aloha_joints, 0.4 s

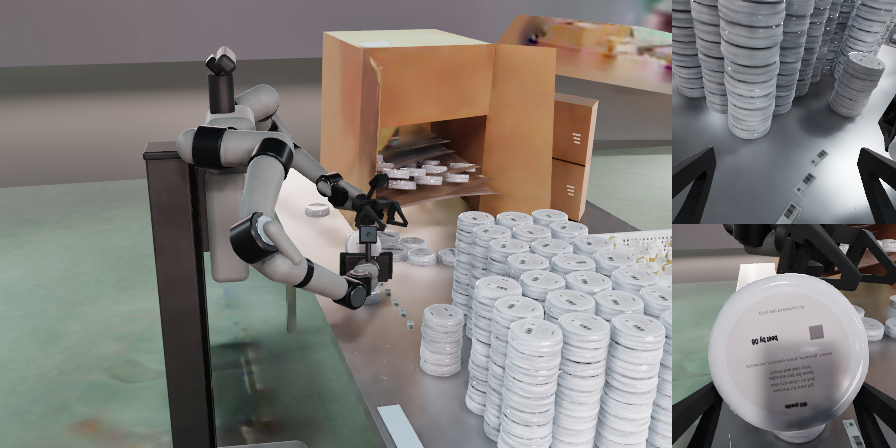R joints 3 71 -34 -116 38 -30 -51, 317 -77 166, 9 99 -7, 100 -9 -1, 82. L joints -21 67 -55 -123 47 -9 -8, 418 39 205, 54 -81 -25, -81 -58 12, 89. Camera -7 -1744 876, 14 93 -34, 99 -15 0
[-0.365, 1.165, -0.957, -2.142, 0.819, -0.149, -0.148, 0.99, 0.054, 1.238, -0.590, -2.019, 0.662, -0.526, -0.894, 0.91]

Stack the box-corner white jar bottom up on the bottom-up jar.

[-0.323, 0.946, -0.855, -2.114, 0.928, 0.156, 0.328, 1.00, -0.058, 1.277, -0.647, -2.169, 0.475, -0.186, -0.737, 0.46]
